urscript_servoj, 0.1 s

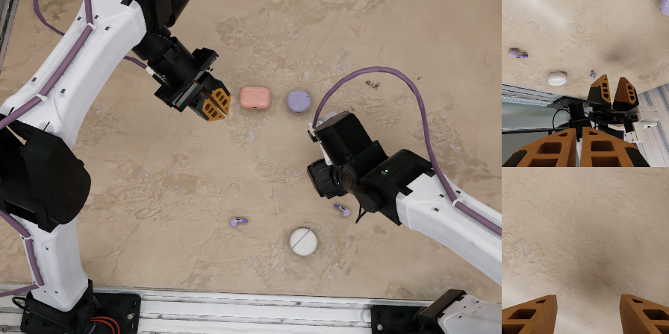R joints 38 84 48 -31 9 7, 269 -128 63, 41 11 -91, 46 -88 10, 40. L joints -20 120 114 -92 42 -66, 315 71 182, -32 -59 -74, 77 -62 16, 0. Camera 18 16 802, 31 0 -95, 4 -100 1
servoj([0.6673, 1.4584, 0.8424, -0.5455, 0.1619, 0.1204]) # right
rq_move(144) # right
servoj([-0.3433, 2.0902, 1.9950, -1.6097, 0.7354, -1.1455]) # left
rq_move(255) # left

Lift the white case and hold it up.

servoj([0.5980, 1.2108, 0.7525, -0.7519, -0.0430, -0.1859]) # right
rq_move(157) # right
servoj([-0.3431, 2.0925, 1.9901, -1.6465, 0.7406, -1.1438]) # left
